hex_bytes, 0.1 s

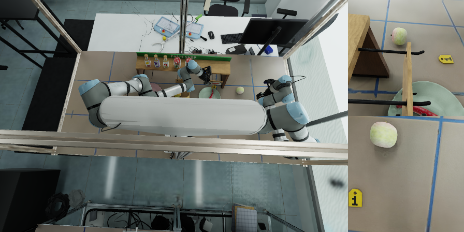R 788 1314 558, -4 100 -5, 100 4 6, 88. L 328 1330 739, 64 76 -10, -5 -9 -99, 30. Camera 1540, -1 96 29, 100 1 0

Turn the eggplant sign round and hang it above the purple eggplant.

800800800800800800000800800800800800800A78
